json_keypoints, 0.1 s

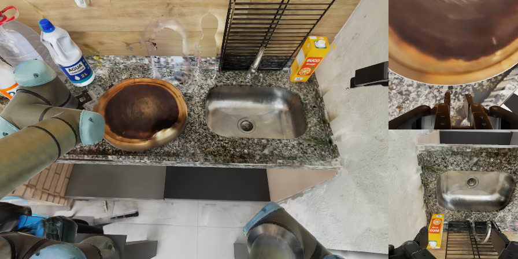R 371 -358 420, 49 -1 -87, -1 100 -1, 87. L 410 390 80, 0 0 -100, -74 -67 0, 22. Camera 87 -6 745, 46 2 -89, 3 -100 -1
{"right": {"points": [312.4, -357.2, 524.8, 371.8, -411.6, 420.9, 370.8, -304.2, 419.5]}, "left": {"points": [410.1, 389.5, 200.2, 394.1, 375.8, 80.2, 425.5, 404.0, 80.2]}}

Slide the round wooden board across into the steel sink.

{"left": {"points": [407.9, 382.8, 198.0, 392.8, 367.7, 78.0, 422.3, 398.5, 78.0]}}
